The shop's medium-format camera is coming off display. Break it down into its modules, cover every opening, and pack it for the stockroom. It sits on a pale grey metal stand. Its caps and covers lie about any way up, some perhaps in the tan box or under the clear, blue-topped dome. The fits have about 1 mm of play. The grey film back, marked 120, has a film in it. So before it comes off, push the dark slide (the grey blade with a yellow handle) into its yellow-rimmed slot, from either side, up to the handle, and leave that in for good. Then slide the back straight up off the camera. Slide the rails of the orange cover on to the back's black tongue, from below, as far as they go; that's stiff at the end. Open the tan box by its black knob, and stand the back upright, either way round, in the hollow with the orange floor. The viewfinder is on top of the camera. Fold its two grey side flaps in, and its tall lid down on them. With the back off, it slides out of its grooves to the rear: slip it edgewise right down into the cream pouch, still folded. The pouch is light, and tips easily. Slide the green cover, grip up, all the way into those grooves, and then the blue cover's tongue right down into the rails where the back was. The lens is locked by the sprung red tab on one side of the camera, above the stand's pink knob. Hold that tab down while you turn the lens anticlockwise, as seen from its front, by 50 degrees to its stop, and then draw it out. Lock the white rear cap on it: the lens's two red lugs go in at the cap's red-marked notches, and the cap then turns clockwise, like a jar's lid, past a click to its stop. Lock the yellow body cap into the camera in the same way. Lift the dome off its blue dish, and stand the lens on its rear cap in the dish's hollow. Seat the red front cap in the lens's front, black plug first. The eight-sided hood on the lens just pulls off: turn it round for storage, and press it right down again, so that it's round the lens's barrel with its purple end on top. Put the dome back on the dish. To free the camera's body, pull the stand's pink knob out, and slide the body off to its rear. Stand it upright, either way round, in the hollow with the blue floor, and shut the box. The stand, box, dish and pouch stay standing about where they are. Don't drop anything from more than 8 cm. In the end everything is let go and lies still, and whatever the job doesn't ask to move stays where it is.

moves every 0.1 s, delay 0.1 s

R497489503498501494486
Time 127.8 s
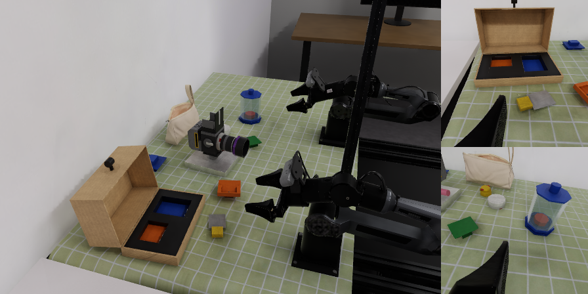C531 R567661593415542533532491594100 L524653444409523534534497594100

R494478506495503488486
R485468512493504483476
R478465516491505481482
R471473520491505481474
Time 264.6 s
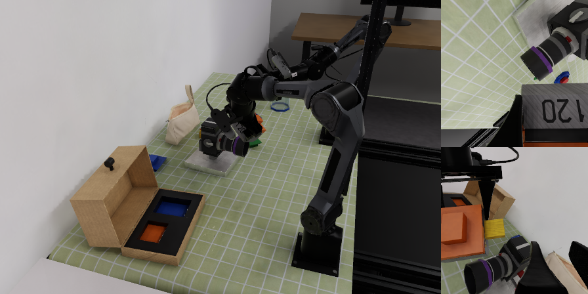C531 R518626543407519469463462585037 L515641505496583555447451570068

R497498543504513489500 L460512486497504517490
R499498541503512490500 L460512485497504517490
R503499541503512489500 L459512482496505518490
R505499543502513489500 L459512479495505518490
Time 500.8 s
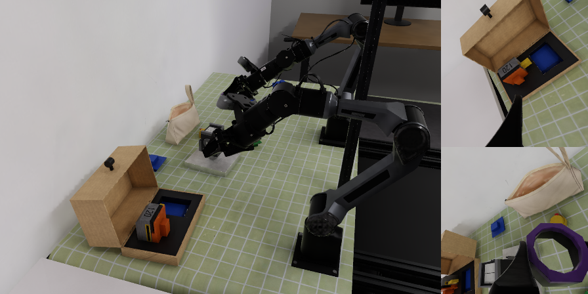C531 R510653572419559497545565561062 L502629450433570526565538566068

R509503539518504503490
R511503540519504502490
R514503541520505501490
R513502537517505501490
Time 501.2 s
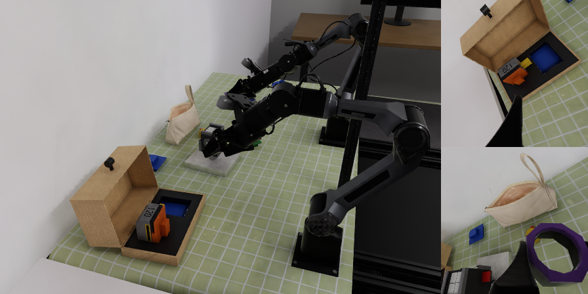C531 R514657586419558511547551572062 L502629450433570526565538566068

R515503538518506500490
R518504541519506499490
R516503535518504498490
R518503535517505497490
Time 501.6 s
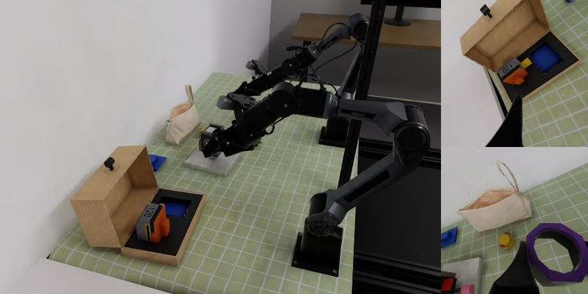C531 R520660597421557525551537578062 L502629450433570526565538566068

R518503532517504497490
R519503532516505497490
R513500524512504499490
R511498520510503498490
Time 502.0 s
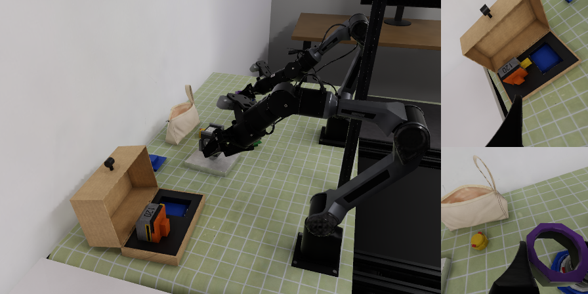C531 R525662605425556536555522581062 L502629450433570526565538566068

R511499519509503498490
R512500518509502498490
R511499517508503498490
R509498515507502499490
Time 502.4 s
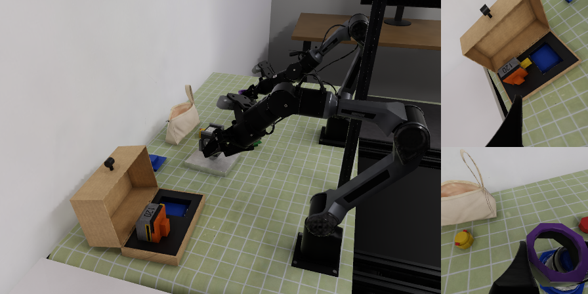C531 R529663610427555541556513582062 L502629450433570526565538566068

R508498514507502499490
R508498513506503499490
R508498513507503499490
R507498512506502499490
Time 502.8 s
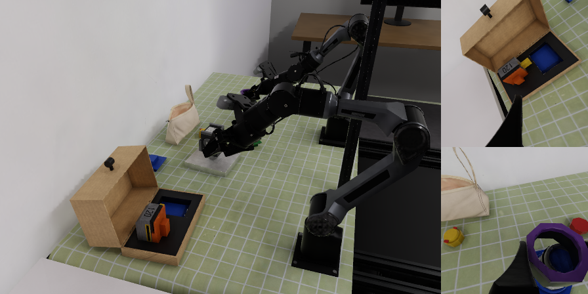C531 R531663612429554544557508582062 L502629450433570526565538566068

R505498510504502500490
R503498508503502500490
R502497507502502500490
R502497507
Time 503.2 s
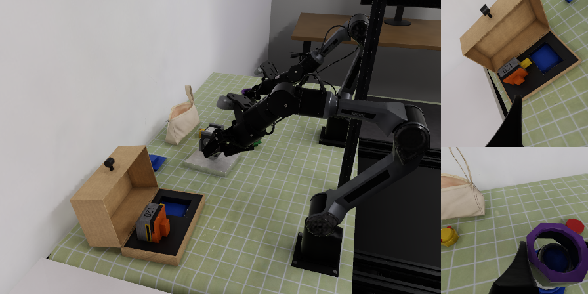C531 R532663613429554546557505582062 L502629450433570526565538566068

R502498506
R502497506
R502497506
R502497506
R502497506
R502497506
R502497506
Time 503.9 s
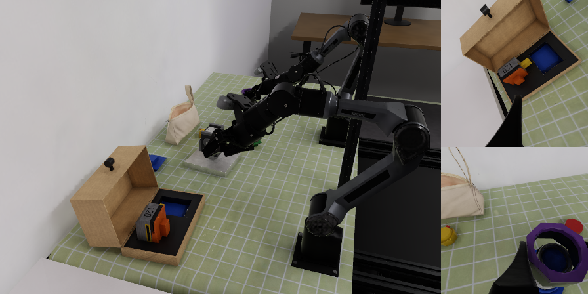C531 R532663614430554547558504582062 L502629450433570526565538566068

R501497504
R500498503
R500498502
R499497501
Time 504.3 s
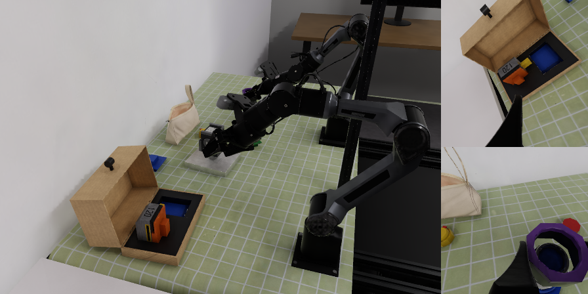C531 R533663615431554548559504581062 L502629450433570526565538566068

R499497501
R499497501
R499497501
R499497501
R499497501
R499497501
R499497501
R499497501
R499498501
R499498501
R500500502
R501503504
R501505505
R501509503
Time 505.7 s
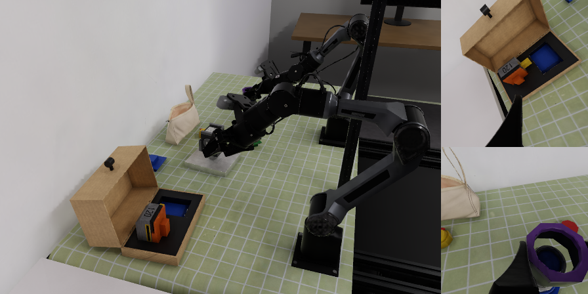C531 R532663616430552549559503581062 L502629450433570526565538566068

R502513501
R502515500
R502515499
R502511499
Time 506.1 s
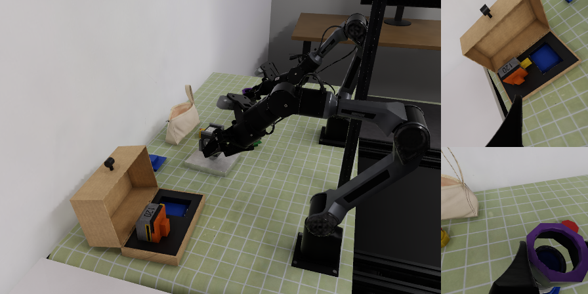C531 R532665617430552549559503581062 L502629450433570526565538566068

R502508499
R502506499
R502507499
R502507499
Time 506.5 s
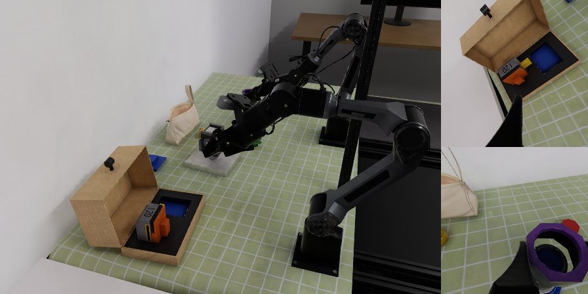C531 R532666617430552549559503581062 L502629450433570526565538566068

R502507499
R502506499
R502506499
R502506499
R503506499
R502506499
R502506499
R502506499
R502506499
R502506499
R502506499
R502504499
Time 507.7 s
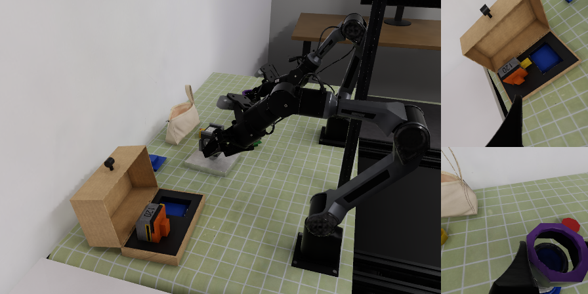C531 R533667617430552549559503581062 L502629450433570526565538566068

hold
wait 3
R500501499
R499503499
R499504499
